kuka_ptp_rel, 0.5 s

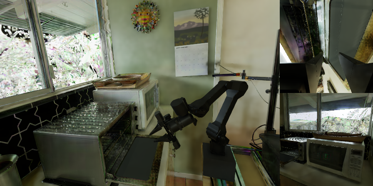R joints 40 62 29 4 16 107, 291 182 142, 82 33 -47, -48 -4 -87, 34. Camera 103 754 499, 38 -90 -22, -92 -37 -7

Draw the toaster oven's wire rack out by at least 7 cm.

PTP_REL {A1 -8.46, A2 19.99, A3 12.32, A4 14.85, A5 -0.33, A6 -7.45}
GRIP(34.4)
